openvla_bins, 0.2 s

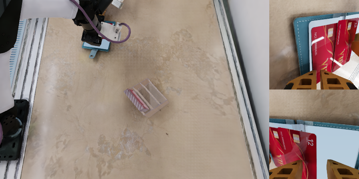R -141 -203 906, 5 13 99, -18 98 -12, 27. L -146 -289 956, -11 93 35, -11 34 -93, 0. Camera 753, 1 -44 -90

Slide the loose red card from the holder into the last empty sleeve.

128 127 126 128 126 128 76 128 128 128 128 128 128 0
